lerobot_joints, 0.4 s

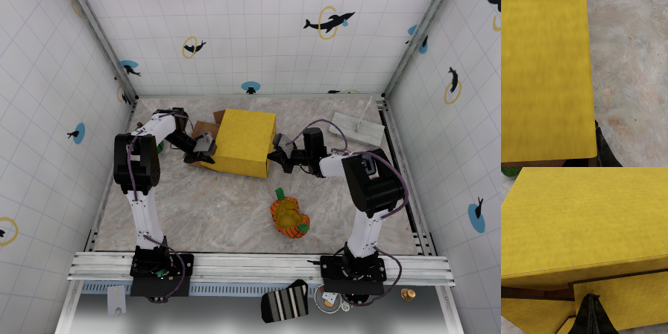R joints 21 109 50 22 -46 -27, 375 -48 88, 29 87 -41, 94 -33 -1, 0. L joints -4 123 91 -67 42 103, 363 168 77, -15 -66 -73, -97 23 0, 2. Camera -165 -14 946, 50 4 -87, 2 -100 -3
{"right_j1.pos": 20.6, "right_j2.pos": 108.7, "right_j3.pos": 50.3, "right_j4.pos": 22.1, "right_j5.pos": -46.4, "right_j6.pos": -27.0, "right_grip.pos": 0, "left_j1.pos": -4.5, "left_j2.pos": 122.9, "left_j3.pos": 90.6, "left_j4.pos": -67.1, "left_j5.pos": 42.5, "left_j6.pos": 103.0, "left_grip.pos": 3}

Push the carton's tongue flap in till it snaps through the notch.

{"right_j1.pos": 20.1, "right_j2.pos": 110.1, "right_j3.pos": 50.6, "right_j4.pos": 20.0, "right_j5.pos": -47.0, "right_j6.pos": -29.4, "right_grip.pos": 0, "left_j1.pos": -5.2, "left_j2.pos": 123.0, "left_j3.pos": 90.9, "left_j4.pos": -68.1, "left_j5.pos": 43.6, "left_j6.pos": 103.6, "left_grip.pos": 0}
